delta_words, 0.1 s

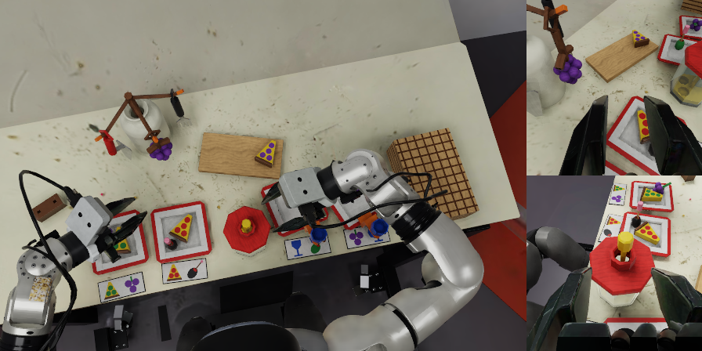R 15 784 169, -78 55 -31, -37 -1 93, 46. L -206 779 177, 65 42 63, 69 0 -72, 25. Camera 935, 0 96 29, 100 0 0

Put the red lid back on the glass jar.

R right 18 up 13 away 5 tipnear 1 cw 6 tipleft 4 open 1 L right 0 open 3
